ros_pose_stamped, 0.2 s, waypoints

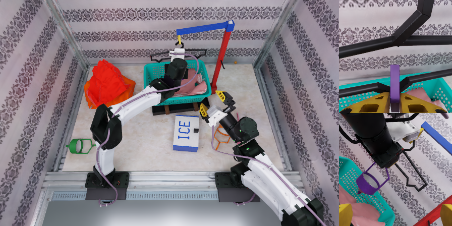R 257 -156 318, 83 54 15, 28 -63 72, 75. L 474 -33 309, 96 -13 -25, -13 -99 2, 7. Camera -164 -4 945, 50 2 -87, 0 -100 -2
right_pose: {position: {x: 0.2570, y: -0.1562, z: 0.3178}, orientation: {x: 0.501, y: 0.420, z: 0.751, w: 0.091}}
right_gripper: {position: 0.0750}
left_pose: {position: {x: 0.4741, y: -0.0333, z: 0.3089}, orientation: {x: 0.788, y: -0.044, z: 0.612, w: 0.049}}
left_gripper: {position: 0.0069}

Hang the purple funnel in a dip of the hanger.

right_pose: {position: {x: 0.2571, y: -0.1562, z: 0.3176}, orientation: {x: 0.502, y: 0.421, z: 0.750, w: 0.091}}
right_gripper: {position: 0.0752}
left_pose: {position: {x: 0.4730, y: -0.0329, z: 0.2912}, orientation: {x: 0.790, y: -0.051, z: 0.609, w: 0.039}}
left_gripper: {position: 0.0000}
